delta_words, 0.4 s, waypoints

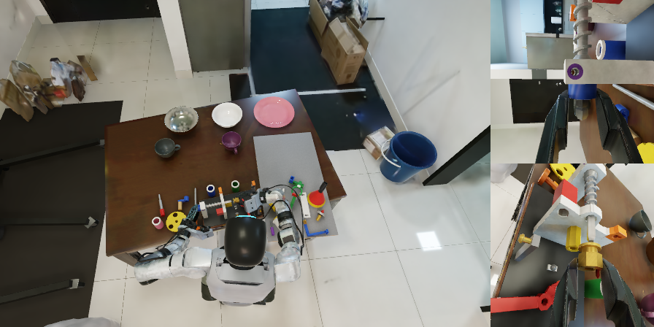R -24 1128 492, -91 41 8, -21 -61 77, 23. L -198 1127 451, 32 12 94, 1 99 -13, 26. Camera 1235, 0 86 51, 100 0 0

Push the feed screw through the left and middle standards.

R left 13 up 1 near 2 tipaway 0 close 12 L right 4 up 2 near 1 cw 1 tipright 1 close 12
